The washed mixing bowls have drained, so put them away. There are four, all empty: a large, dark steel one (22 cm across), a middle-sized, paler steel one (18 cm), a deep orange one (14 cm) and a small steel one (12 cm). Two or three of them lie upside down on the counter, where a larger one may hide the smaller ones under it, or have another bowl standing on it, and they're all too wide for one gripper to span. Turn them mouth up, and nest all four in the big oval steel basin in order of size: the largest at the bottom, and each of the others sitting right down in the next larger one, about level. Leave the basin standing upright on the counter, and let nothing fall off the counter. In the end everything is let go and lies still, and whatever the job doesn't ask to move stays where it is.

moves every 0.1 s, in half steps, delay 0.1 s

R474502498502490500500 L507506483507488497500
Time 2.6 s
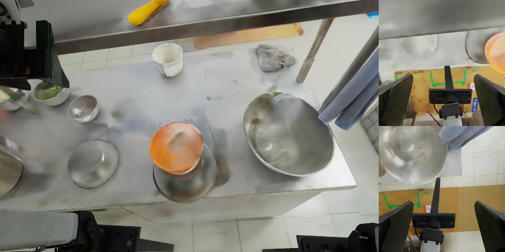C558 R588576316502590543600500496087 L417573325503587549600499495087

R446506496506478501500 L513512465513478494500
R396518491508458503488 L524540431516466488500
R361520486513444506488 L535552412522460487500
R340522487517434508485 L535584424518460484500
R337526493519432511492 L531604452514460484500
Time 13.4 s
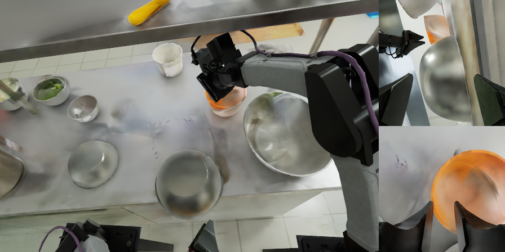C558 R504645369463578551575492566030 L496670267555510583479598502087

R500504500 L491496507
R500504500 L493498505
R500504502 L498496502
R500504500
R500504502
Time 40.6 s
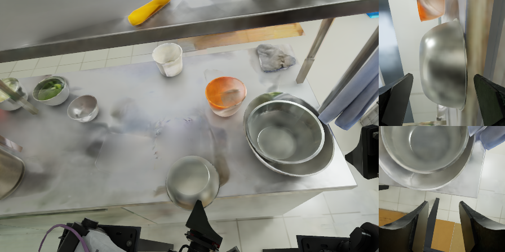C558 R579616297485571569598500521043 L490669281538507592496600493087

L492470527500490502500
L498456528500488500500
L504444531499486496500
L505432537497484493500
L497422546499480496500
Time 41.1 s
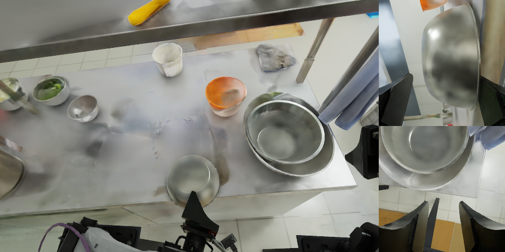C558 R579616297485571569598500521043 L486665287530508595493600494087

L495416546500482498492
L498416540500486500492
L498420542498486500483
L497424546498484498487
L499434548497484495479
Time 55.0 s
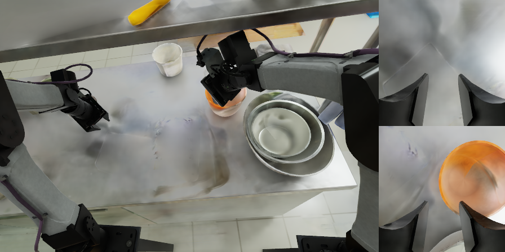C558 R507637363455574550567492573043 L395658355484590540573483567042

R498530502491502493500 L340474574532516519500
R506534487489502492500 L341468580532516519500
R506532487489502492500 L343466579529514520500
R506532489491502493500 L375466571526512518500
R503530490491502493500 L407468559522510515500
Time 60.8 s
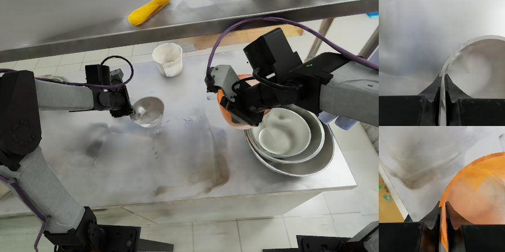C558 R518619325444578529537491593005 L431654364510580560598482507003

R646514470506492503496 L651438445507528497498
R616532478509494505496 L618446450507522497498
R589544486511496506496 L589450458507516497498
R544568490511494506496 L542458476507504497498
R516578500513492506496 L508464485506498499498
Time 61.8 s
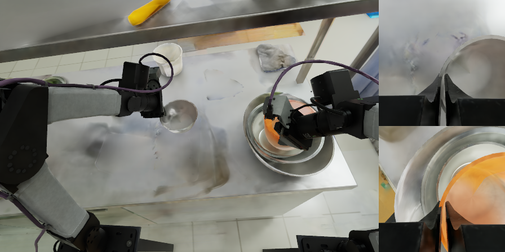C558 R548642319447580529542495591005 L460648356523578558597482486003

R495494505507496507496 L502472500505498497498
R498496500505496507496 L500486502
R496496497503496507496
R498498498503496505496
R496498497
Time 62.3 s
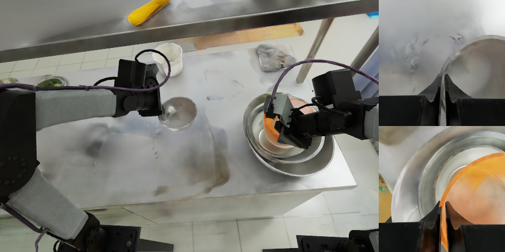C558 R548641320446578530541493591005 L460644355523577560597481486003

hold
R500496500
R502496502
R502496502
R500496500
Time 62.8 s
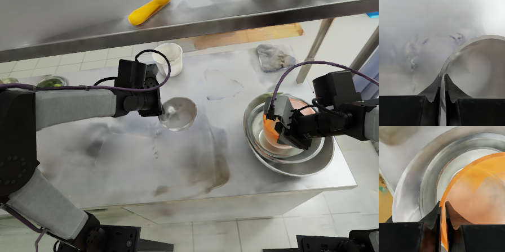C558 R548642319444577530540493591005 L460644355523577559597481486003

R500496500
R500496500
hold
hold
hold
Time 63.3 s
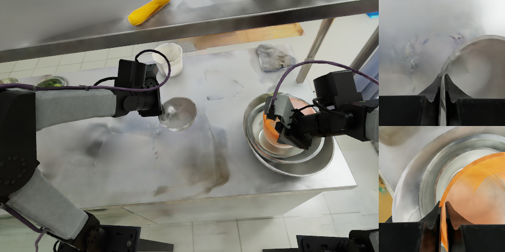C558 R548641319444577531540493591005 L460644355523577559597481486003

hold
R498506516504504501496
R495514532508510501496
R492534541508514501496
R490554543504516501496
R494574529498514498496
R493576519496510497496
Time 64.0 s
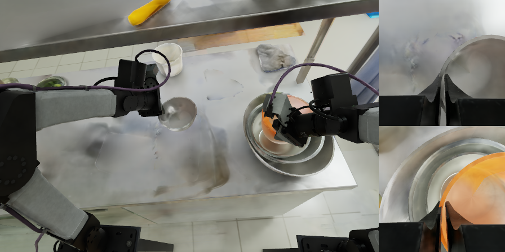C558 R547645324444575536544489589005 L460644355523577559597481486003

R497562508496508497496
R498550502494506497496
R498534500495504495496
R498524502497504495496
R500520500497504495496
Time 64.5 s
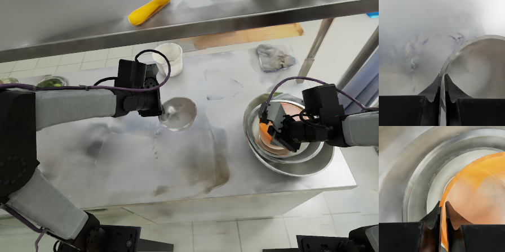C558 R546654324445576536546491589005 L460644355523577559597481486003

R500520498494504497496
R504520499494504497514
R506520499492504497505
R504518499494504497510
R505516497492504497500
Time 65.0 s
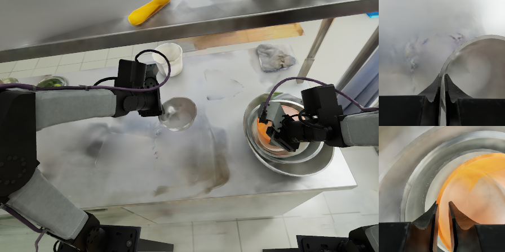C558 R546654325445575537546490588013 L460644355523577559597481486003

R505516497492504497505
R505518495492504497500
R505518495492504497500
R505512495492504497500
R504500488490502497500
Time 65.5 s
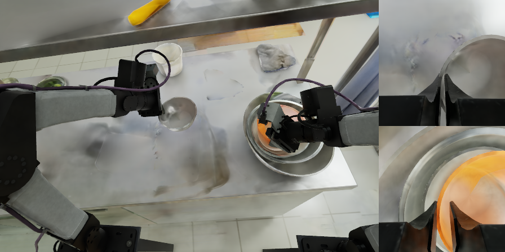C558 R547656325446576536546491588016 L460644355523577559597481486003

R503490480488502498500
R502458474484502498500 L518498486499500506498
R500428472484502498500 L536496471499498510498
R510392471490510501500 L575484444500502516498
R522380461490520503500 L608470421500508516498
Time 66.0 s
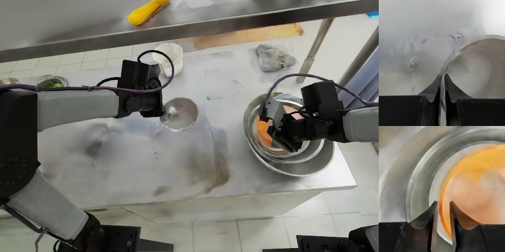C558 R547650324448578534548494587016 L463644353521578559598484486003

R557394429485542506514 L624450413502512516498
R588410410480562509514 L622432421504512515498
R611426391480578513518 L620424440504512513498
R611446370480586515510 L617426448502512514498
R602462365482586516510 L619440460500514516498
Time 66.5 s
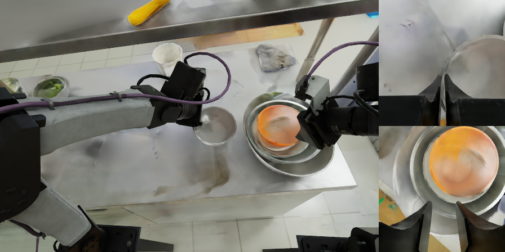C558 R561626316458574553574495567036 L494634339526578557594491468003

R591466370486586516500 L620468467495516521498
R569476399492568511500 L623502473490520527498
R549486426495550507500 L624518481490522529498
R519502452493526507500 L619536501492524525498
R507510469491514507500 L615548518495524521498
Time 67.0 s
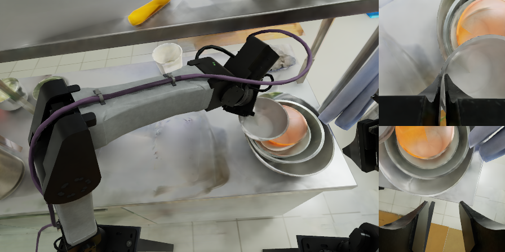C558 R579615300484569570597497526043 L528623337534577554588494453003

R497510477493506505500 L590572533495518518498
R496508483495504503500 L573592539496514516498
R496506485 L543592524494510513498
R498506486 L524580514494506513498
R498508488 L507550497494506511498
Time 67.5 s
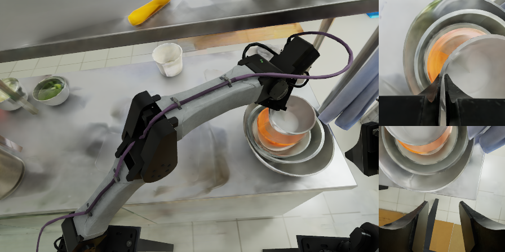C558 R579616298485571569598500522043 L549634346536577552584497446003

R499506492 L501524494497504508498
R499506496 L495514491497504506498
R500504498 L493512491497504506498
L493512491497504506498
L493514491497504506498
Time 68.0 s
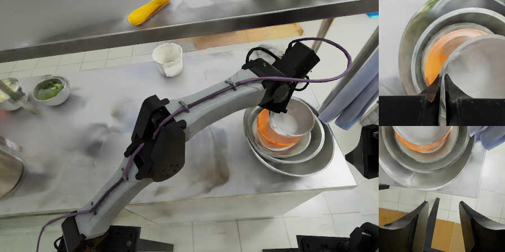C558 R579616297485571569598500521043 L550637347535578552584498446003

L495512491497504506498
L493514491497502506498
L495512493497502506498
L495510495
L496510497
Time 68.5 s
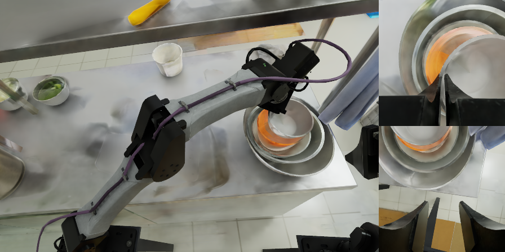C558 R579616297485571569598500521043 L549637346534579551583499445003

L500508498
L500506500
L500506500
L500504500
L502504500
L500504500
hold
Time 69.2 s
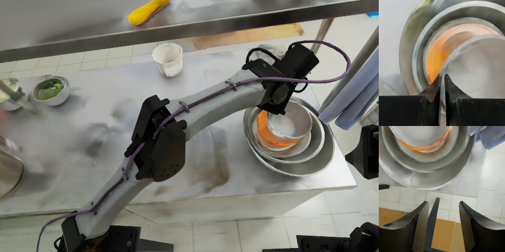C558 R579616297485571569598500521043 L548638346533580550583500445003

L502496502
L502494502
L502494502
L505504509505500497498
L508514515507500497498
L509538520508500499498
L509558523510500499498
L505580521510500501498
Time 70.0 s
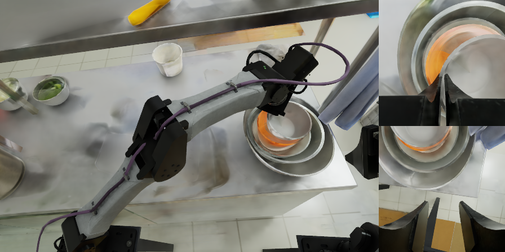C558 R579616297485571569598500521043 L549640346534580550583500444003

L499588518508498503498
L498570516508498503498
L498550514506498501498
L500526512506498499498
L502512512506498499498
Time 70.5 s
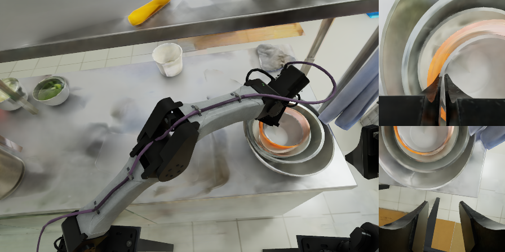C558 R579616297485571569598500521043 L548654346531581549582503443003

L500508512506498499498
L500508512506498499498
L503508510506498499514
L505508509506498499507
L503508507506498501511
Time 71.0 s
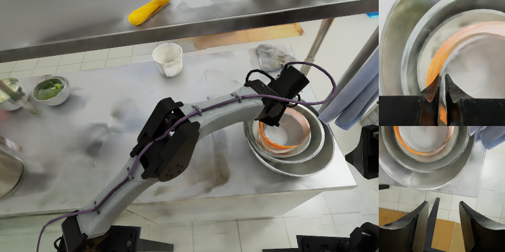C558 R579616297485571569598500521043 L549654347533580550582502443009

L495512503
L491514505503496505500
L491514505503496505500
L491514505503496505500
L492514503
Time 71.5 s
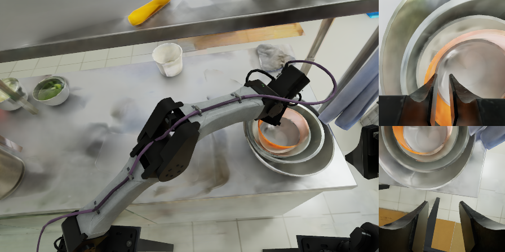C558 R579616297485571569598501521043 L550653348533579552583502444016

L484510498499498508500
L481504493495498509500
L479474495497498510500
L479442495497498510500
L495406493506496501510
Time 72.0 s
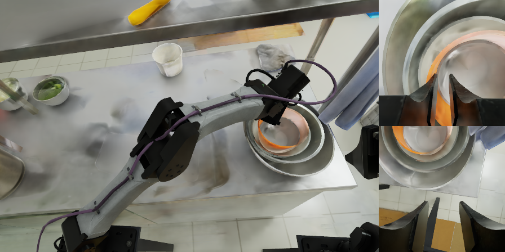C558 R579616297485571569598501521043 L549652348532579552583503444016

L513376494515494492510
L515378454525496483530
L520358416533498470524
L509368394529502470517
L513376409525504467500
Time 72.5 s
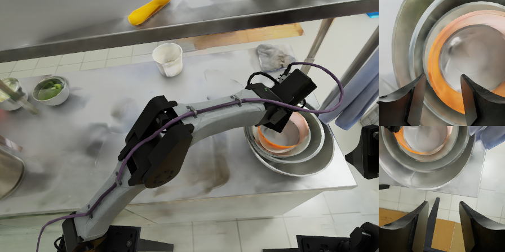C558 R579616297485571569598501521043 L546646339529576558583510445049

L514402460518500472500
L507432493511496479500
L504448513508494483500
L501452510506494487500
L499452508504496488500
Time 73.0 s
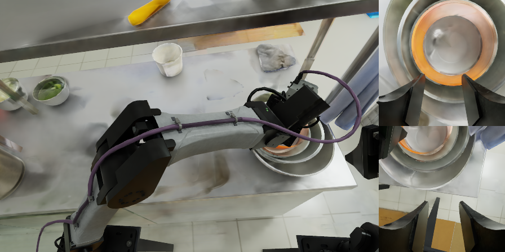C558 R579616297485571569598501521043 L548638329538569562581508442052

L503446508504496486500
L503450508504496488500
L501460506503496490500
L499480504
hold
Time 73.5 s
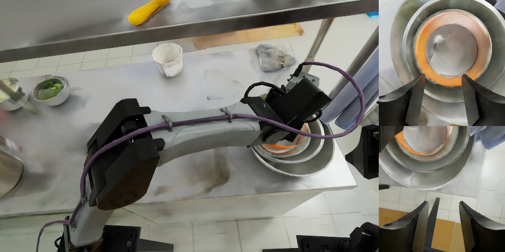C558 R579616297485571569598500521043 L549631330540565565583505444052

L496510499
L496510499
L496510497
L498510498
L498510498
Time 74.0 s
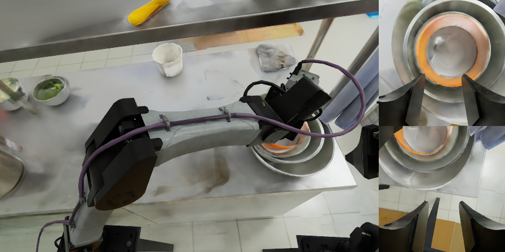C558 R579616297485571569598500521043 L548631330540565565583504444052

L498508498
L498508498
L498508498
L500506500
L500506500
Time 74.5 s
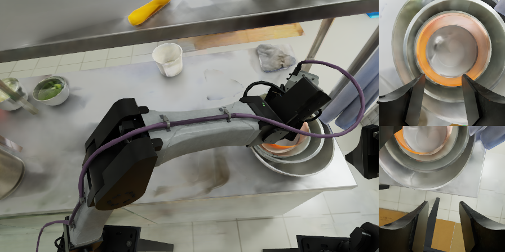C558 R579616297485571569598500521043 L548631330540565565583504444052

L500504500
L500504500
L500504500
L500504500
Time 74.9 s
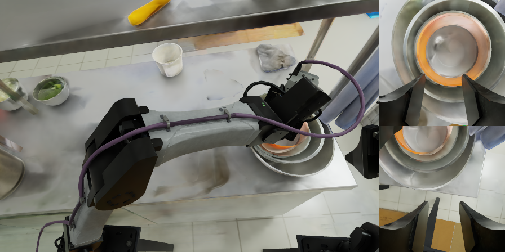C558 R579616297485571569598500521043 L548631330540565565583504444052

L500504500
L500504500
L500504500
hold
L500504500
done
